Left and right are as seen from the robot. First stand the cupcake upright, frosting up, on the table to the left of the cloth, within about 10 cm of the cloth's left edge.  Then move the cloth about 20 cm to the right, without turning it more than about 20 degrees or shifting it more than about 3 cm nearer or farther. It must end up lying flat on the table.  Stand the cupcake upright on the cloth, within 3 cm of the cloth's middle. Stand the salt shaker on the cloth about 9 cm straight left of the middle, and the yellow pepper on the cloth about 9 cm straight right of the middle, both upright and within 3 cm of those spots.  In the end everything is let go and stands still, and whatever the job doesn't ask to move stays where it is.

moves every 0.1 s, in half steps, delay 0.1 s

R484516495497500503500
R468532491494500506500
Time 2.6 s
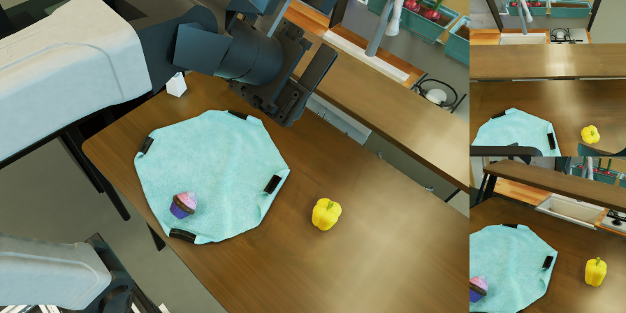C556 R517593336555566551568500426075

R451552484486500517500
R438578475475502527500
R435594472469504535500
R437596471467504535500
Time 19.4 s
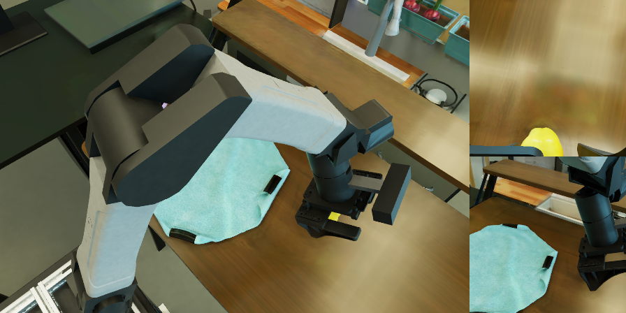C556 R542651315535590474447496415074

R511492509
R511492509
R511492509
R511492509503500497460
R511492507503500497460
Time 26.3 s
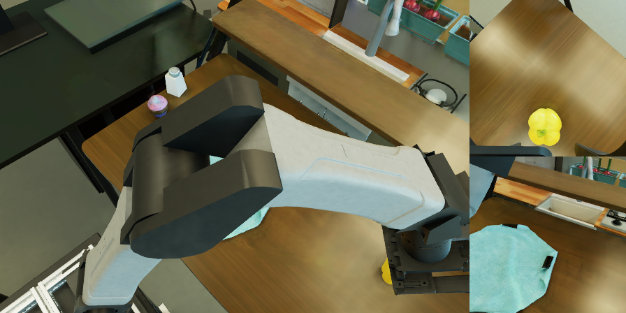C556 R563639291541591497494499400068

R402484536499478502500
R402490534499478502500
R406488533500478500500
R410482534501478498500
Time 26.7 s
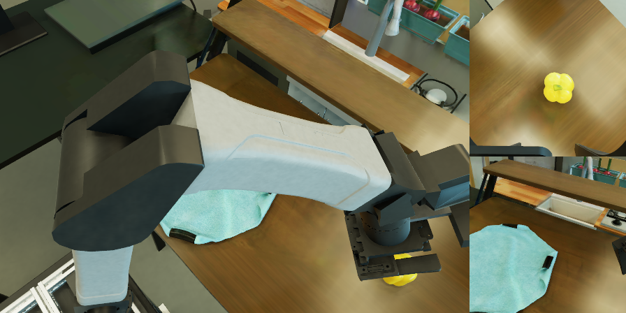C556 R548637296538592500504499400068

R414482533503478495500
R414486533501478496477
R411490531501478498476
R409492532501478498491
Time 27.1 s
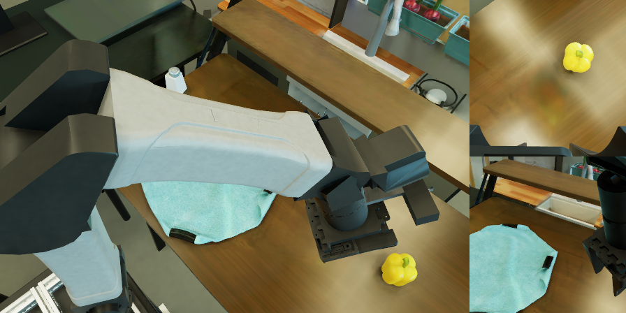C556 R535635301538592505514499401044

R409494530501478498508
R406496529500478500500
R406498527500480500500
R403504526500480500500
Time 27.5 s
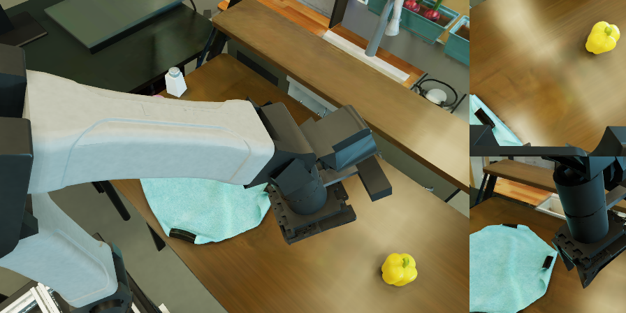C556 R522634306538592510526499403043

R405508523500482500500
R431510513498490501500
R442520507499492502500
R445528506498494501500
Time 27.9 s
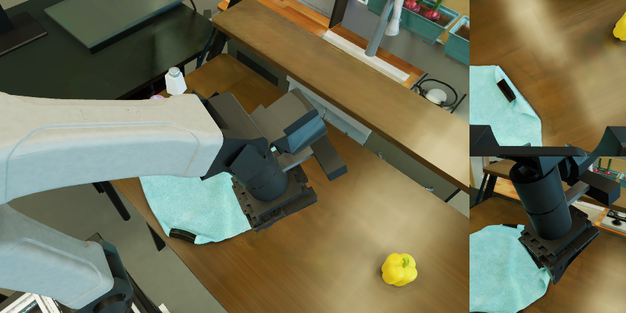C556 R511634310536592514536500407043

R444532507500494500500
R461522504
R479522498
R487526498
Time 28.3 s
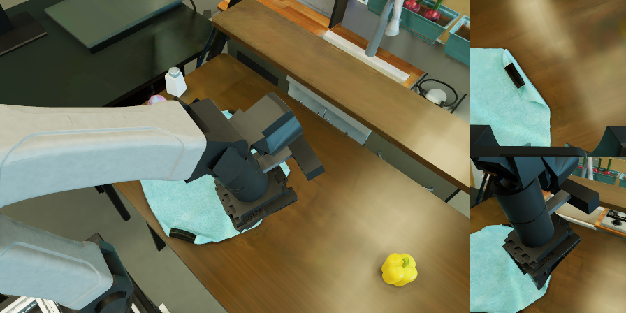C556 R504638312533593515540501408043

R486530496
R484530495
R485530492496500499500
R485532492
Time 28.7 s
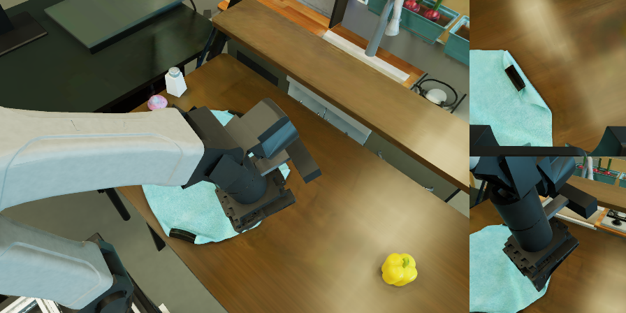C556 R505640313535592517540502408043

R483534493
R483534491494500502500
R482526489
R484520488
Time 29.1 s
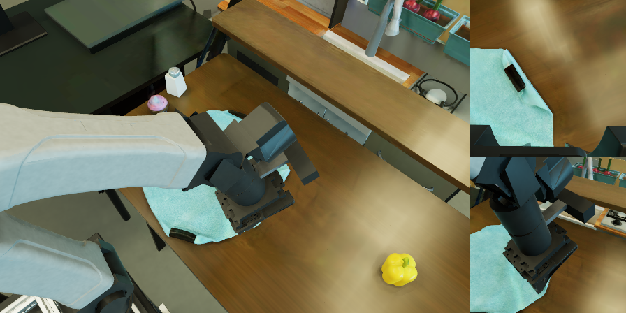C556 R505643313535592517540502408043

R484518490
R486516490
R486516490
R486516490
R487512491
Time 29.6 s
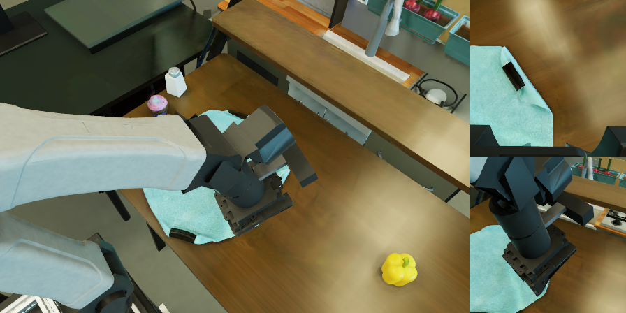C556 R504644313535592516540501408043

R494506495
hold
hold
hold
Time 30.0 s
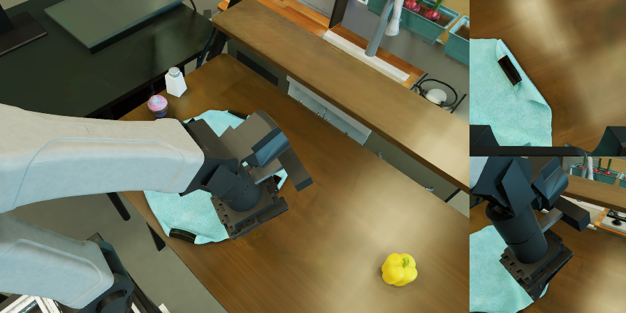C556 R502646312534593515540500408043

hold
hold
R501496502
R501496502
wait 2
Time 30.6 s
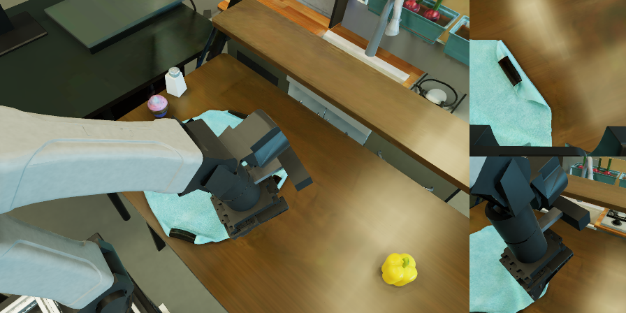C556 R503645312535593515540500408043

hold
R502514501
R505524503
R502532499
R496536495496500507500
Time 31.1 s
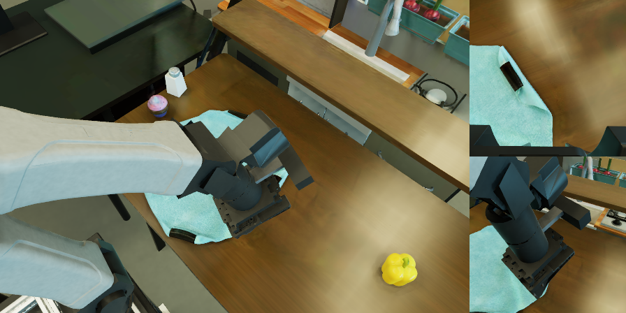C556 R504646313538591517540500408043

R494536494496500507500
R494532495495500506500
R494530495495500506500
R494530494496500507500
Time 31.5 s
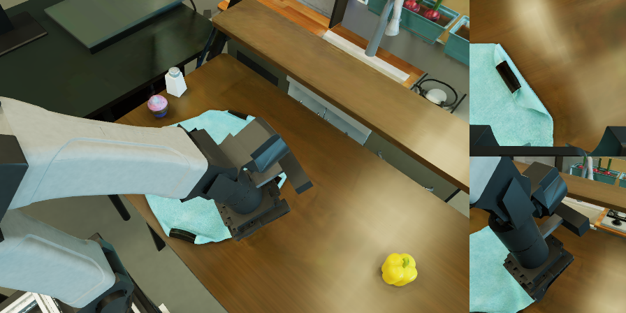C556 R504650313537591516540500408043

R494528494496500507500
R494522494495500506500
R494518495497500505500
R494514495497500505460
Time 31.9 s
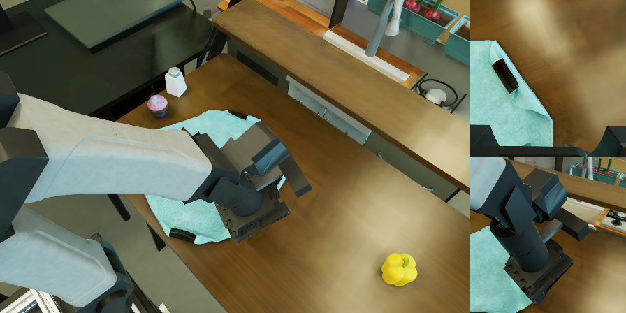C556 R504652313537592516540500408043

R494514494497500505460
R494514494495500506472
R494514494495500506494
R496510495497500505495
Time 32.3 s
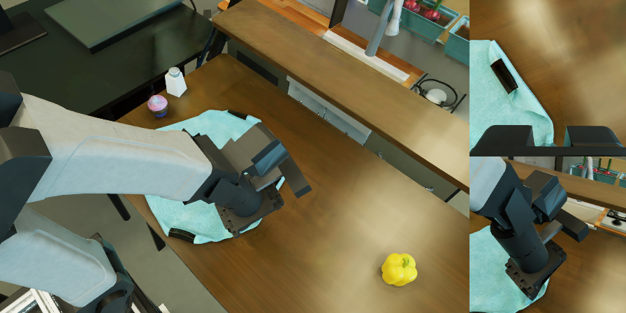C556 R504653313536592516540500408006

R499504496499500502495
R500502500501498502495
hold
hold
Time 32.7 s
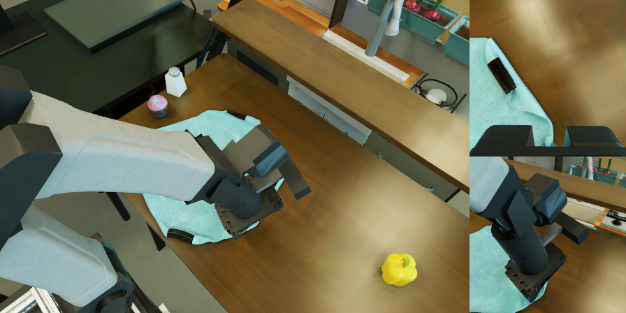C556 R504654312535592515540500408006

hold
hold
hold
hold
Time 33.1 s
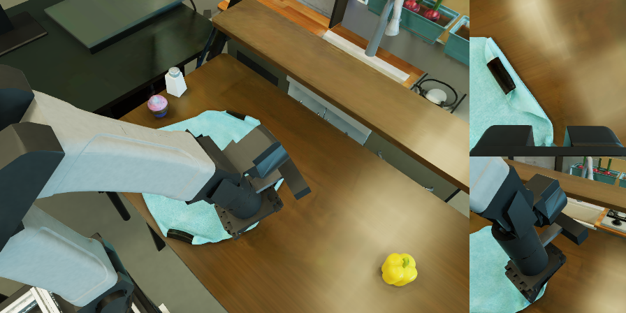C556 R504654312535593515540499408006

hold
R514492485
R529484470
R545480455
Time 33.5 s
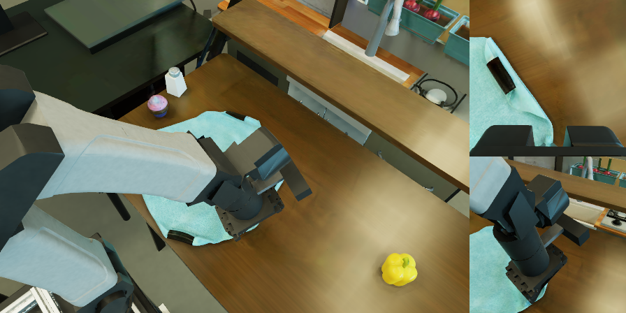C556 R504654311534593515540500408006

R557478453
R568476456500496494495
R568480454501494496495
R565484453501492496495
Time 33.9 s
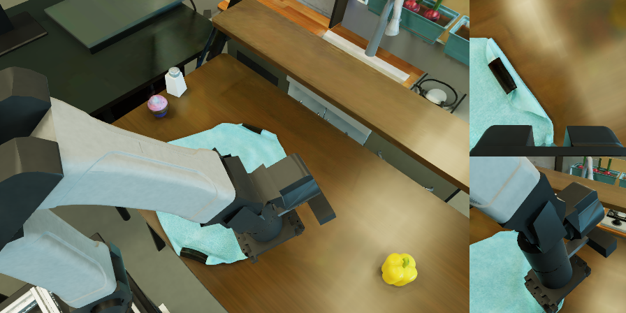C556 R511653302534593513537500407006

R566486450501492496495
R566486450501492496495
R566486450501492496495
R566488450501492496495
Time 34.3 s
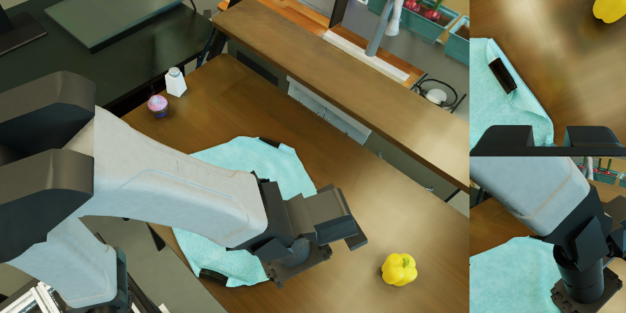C556 R520653292533593514537500407006

R566488448501492496495
R548488466501492496495
R548488471501494496495
R544490474501494496495
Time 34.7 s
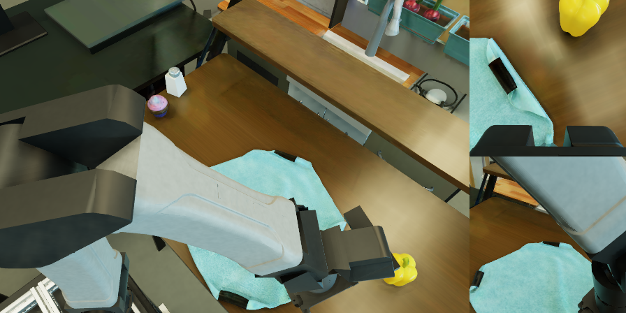C556 R528653284533593514538501408006

R547490469
R537490476
R531490480
R530492482
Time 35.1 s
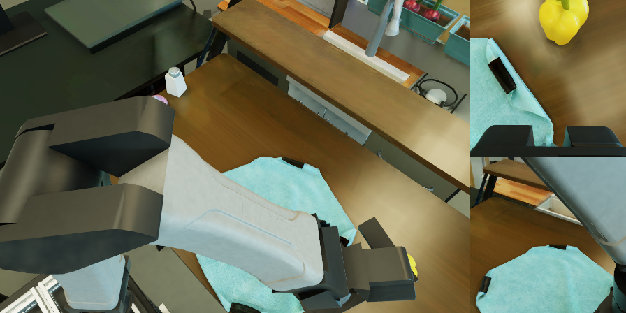C556 R533653280533593515540501408006

R530492482
R528490483
R527490485
R526490484
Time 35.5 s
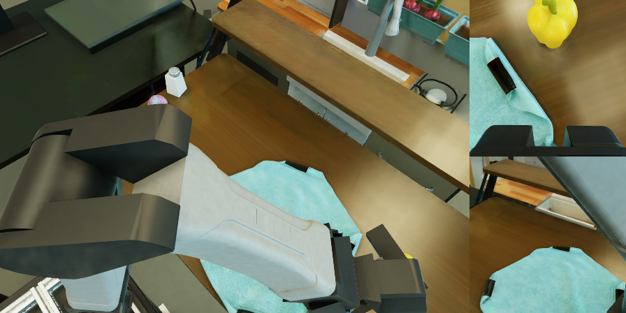C556 R535653278533593516540501408006

R526492484
R523492487
R520490492
R517490495
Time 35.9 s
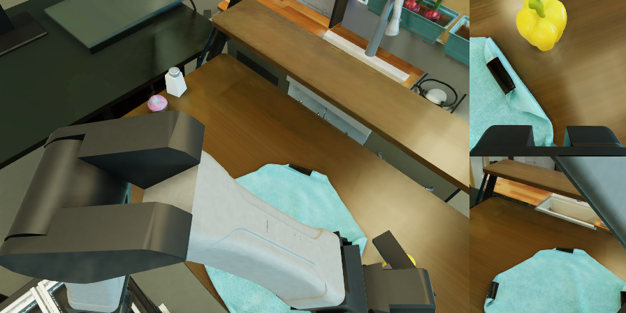C556 R537654276533593516541501409006

R515488495499502498523
R515490495499502498523
R515490495499502498519
R511492496
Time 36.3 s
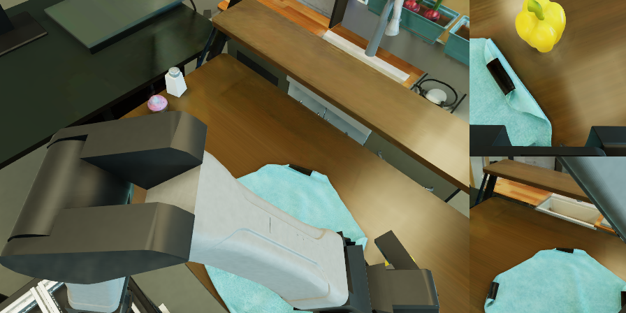C556 R538653276534593516541501409029

R506494498
hold
hold
hold
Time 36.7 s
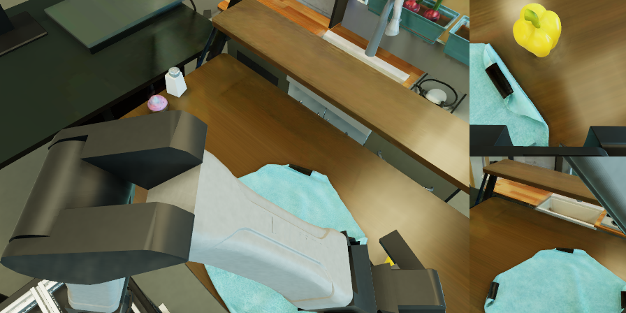C556 R539652275534593516541501409028

hold
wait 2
R493472498500500500540
R489442497500500500540
R482420510501500496530
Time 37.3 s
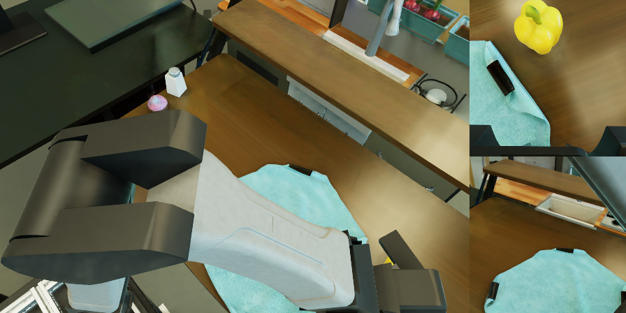C556 R536652275530594516540503409054

R484400524500498485509
R478410544499492484500
R468430560500488485500
R457454570500486492500
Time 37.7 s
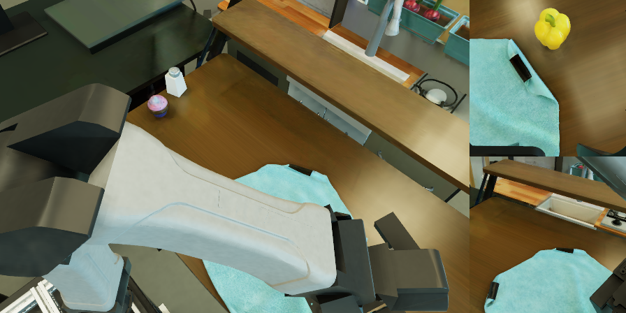C556 R532640279532593517542502409073

R440474569499486496500
R429490568500486500500
R426494567500486500500
R428494566500488500500
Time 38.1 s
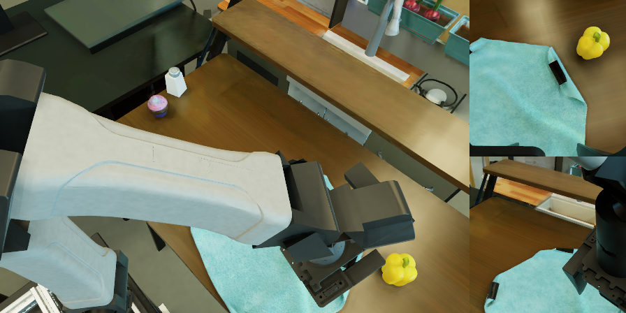C556 R526634291533592521551502414073

R428494566498488501500
R428494566498488501500
R430496563498488501500
R429498562499488498500
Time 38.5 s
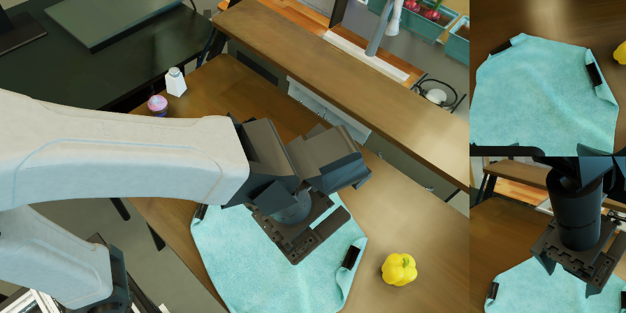C556 R517632303531592525560502420073

R430498559499488498500
R430498557498488501500
R430498557498490501500
R432498557498490499500
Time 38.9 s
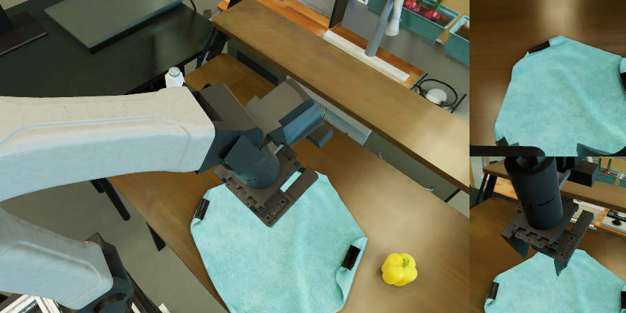C556 R507631315528592528568501427073

R434496556499490498500
R435494553499490498500
R439492554501490498500
R443488559503490497500
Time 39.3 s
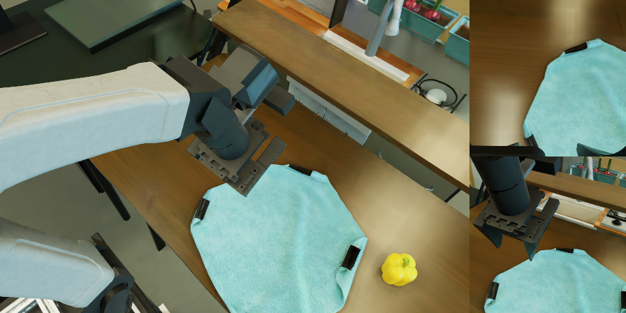C556 R497630326525592530575501434073

R447484565503490495500
R450482568503490495500
R452486567503490495500
R449488566501490498500
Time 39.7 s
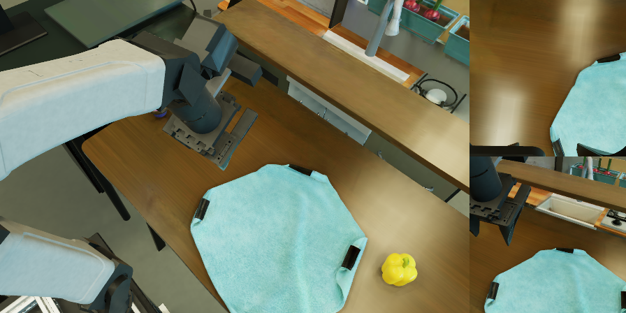C556 R488629337523592533581501442073

R449488566501490498500
R450486568501488498500
R447488566501488498500
R447488566503488497500
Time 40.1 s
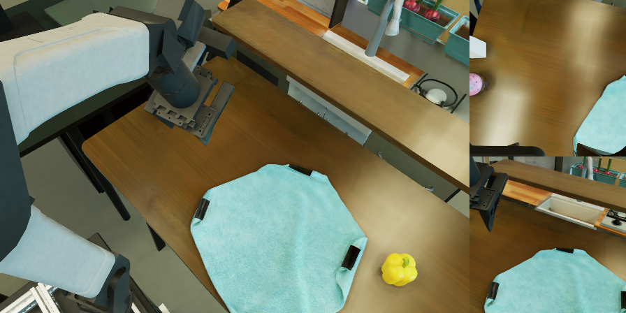C556 R479627348520592535586500449073

R445488567503488497500
R447488566501486498500
R447488566501486498500
R445490567503486497500
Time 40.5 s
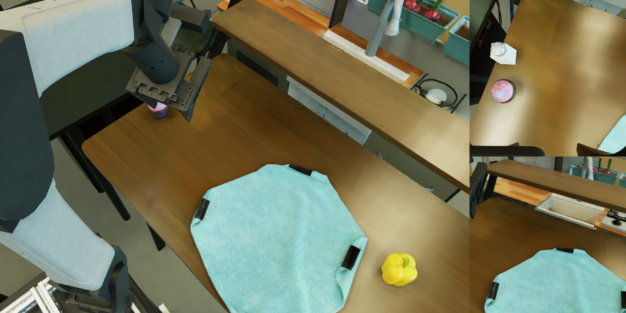C556 R470626360517591537591500458073

R445490567503486497500
R445500567501486498500
R448508568501486498500
R465508542501490498500
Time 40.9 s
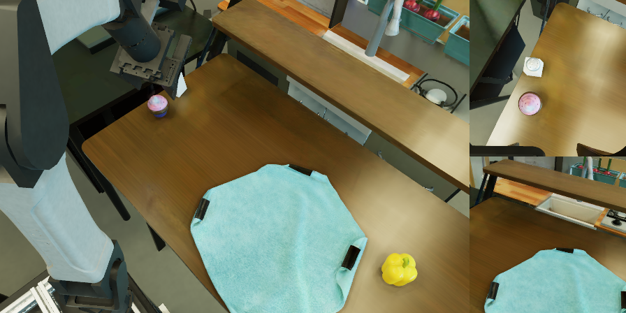C556 R462625372514591539594500466073

R473520534501494498500
R479526534504494499500
R479530540504494499500
R480522525
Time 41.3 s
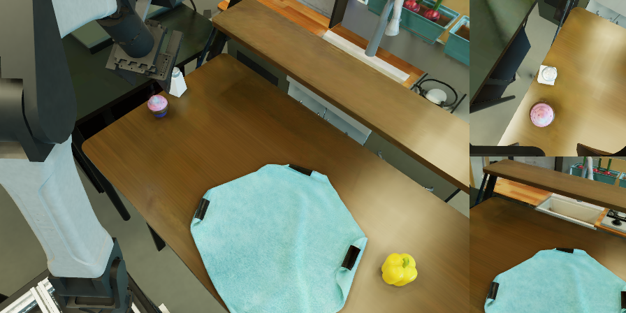C556 R458629378513591539595500469073

R485520519
R489516518
R490520516
R492524507
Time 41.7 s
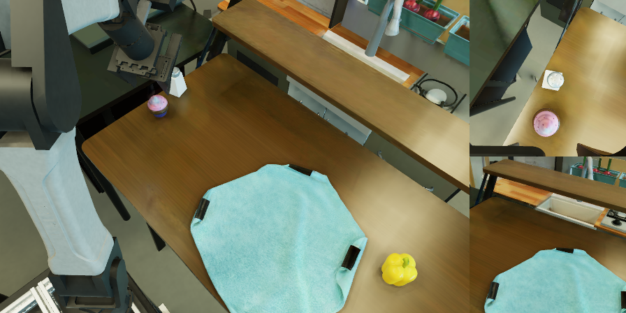C556 R458632381512591540595500470073

R490526503
R491528499
R491532497
R491534492
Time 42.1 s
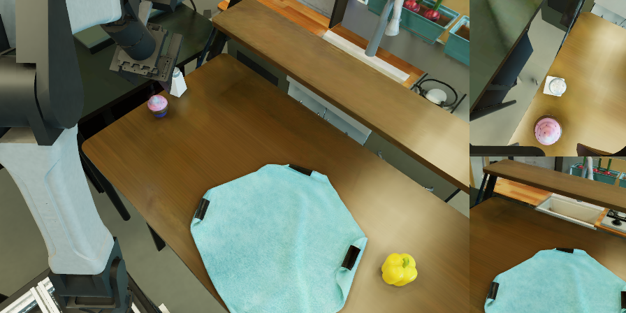C556 R458634383513590542595501470073

R490532488494498500500
R491528484494498500500
R491524484494498500500
R491524484496498499500
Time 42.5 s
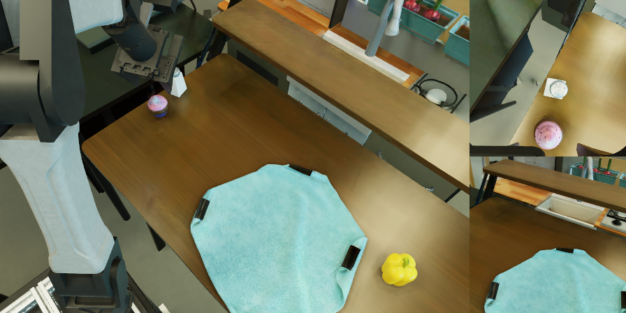C556 R458635384513590542595501470073

R491522486
R491522484496498499500
R491516486496498499500
R494510494
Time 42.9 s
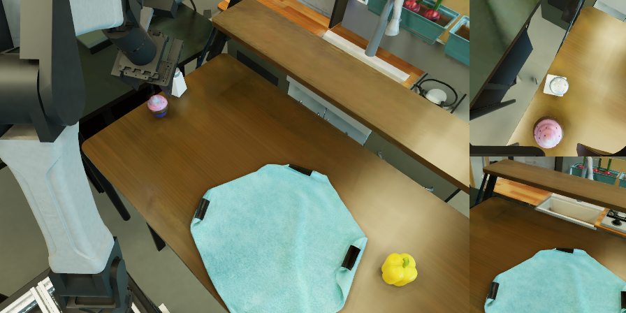C556 R457637383512590541596500471073

R498504499
hold
hold
hold
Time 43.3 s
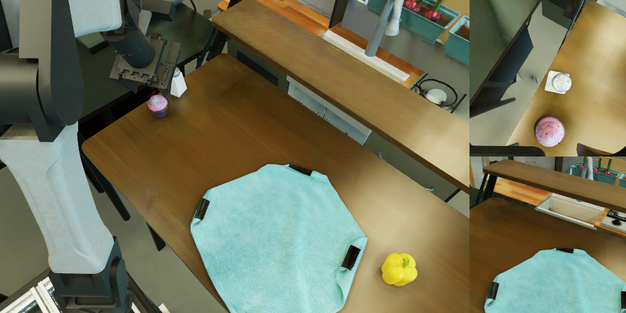C556 R457638382512591541596500471073

hold
R502518501
R506538505
R507562504
R509576501494500500500
R508570500494500500500
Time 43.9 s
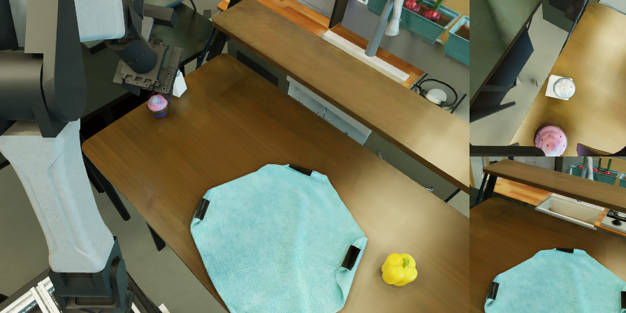C556 R457644384513590543596500471073

R506554500
R507528502
R504510501
R506504500498500499460
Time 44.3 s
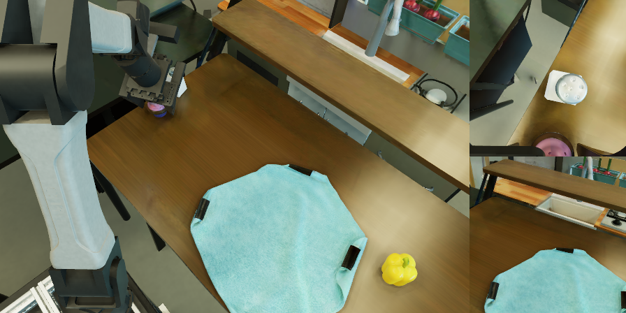C556 R457653384512590541596500471073

R504502501498500501460
R504502501498498501460
R504502501500498500460
R504500501500500500460
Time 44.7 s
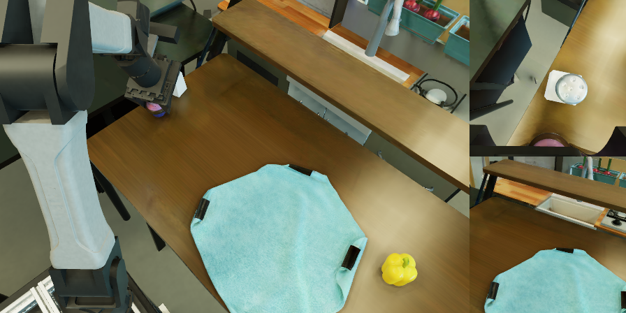C556 R457653384513590541596500471047

R504502501498500501460
R504474501
R504446501
R517422493
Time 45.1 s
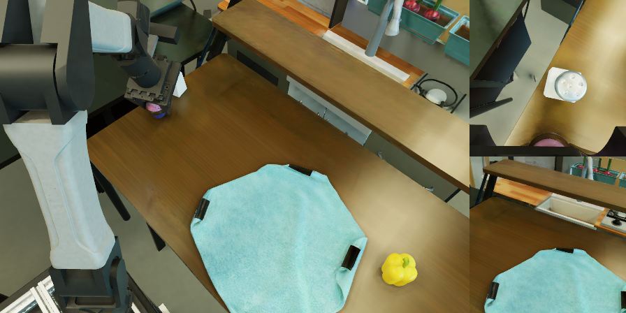C556 R457653382513592537596499471047

R528400496513502500490
R545400484516508499490
R553406473521512500490
R550430458515512500490
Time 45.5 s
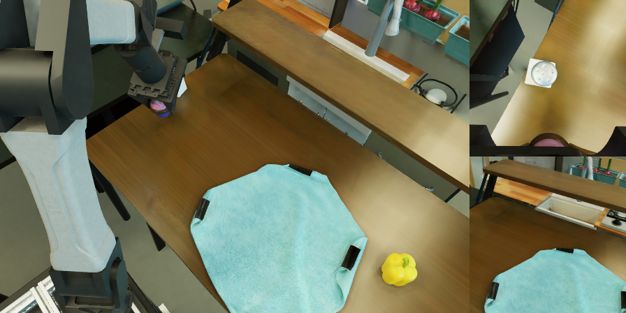C556 R462645378514592535595497468047

R548460439507512502490
R549474435504514501490
R547476435506514500490
R549472441511514501490
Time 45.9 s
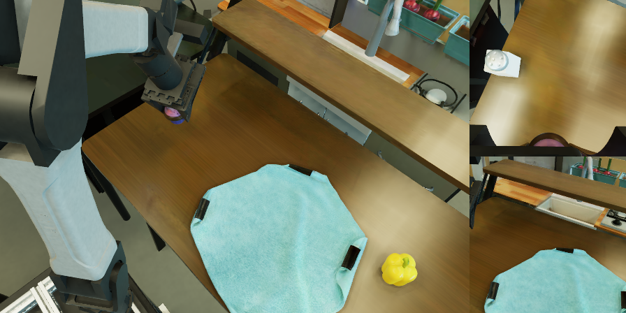C556 R472642368518592534592497460047

R550470445513514500490
R549470447513514500490
R548474445510514499490
R548476445510512499490
